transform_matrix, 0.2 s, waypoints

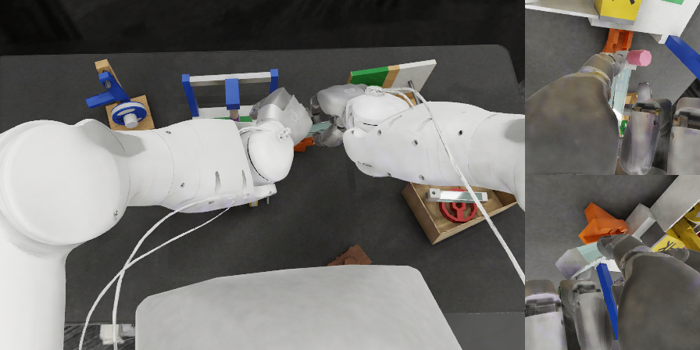R 549 -83 92, 2 21 -98, -99 12 0, 16, tips -37 -81 196, -35 -104 194, -16 -72 106, 1 -77 95, 21 -84 84. L 542 -18 103, 40 16 -90, 81 -52 27, 30, tips -45 76 198, -43 114 197, -17 71 106, 1 78 96, 18 81 87. Camera 158 26 840, 37 0 -93, -1 -100 0
right matrix: -0.115 -0.993 0.023 0.549 -0.970 0.117 0.212 -0.083 -0.214 0.002 -0.977 0.092; gripper: 0.016; thumb: -0.037 -0.081 0.196; index: -0.035 -0.104 0.194; middle: -0.016 -0.072 0.106; ring: 0.001 -0.077 0.095; little: 0.021 -0.084 0.084
left matrix: 0.427 0.810 0.401 0.542 0.839 -0.521 0.160 -0.018 0.338 0.269 -0.902 0.103; gripper: 0.030; thumb: -0.045 0.076 0.198; index: -0.043 0.114 0.197; middle: -0.017 0.071 0.106; ring: 0.001 0.078 0.096; little: 0.018 0.081 0.087

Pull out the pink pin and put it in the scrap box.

right matrix: -0.106 -0.994 0.027 0.549 -0.967 0.109 0.228 -0.086 -0.230 -0.002 -0.973 0.084; gripper: 0.000
left matrix: 0.427 0.811 0.401 0.542 0.839 -0.521 0.160 -0.017 0.338 0.268 -0.902 0.103; gripper: 0.032; thumb: -0.044 0.077 0.198; index: -0.043 0.113 0.197
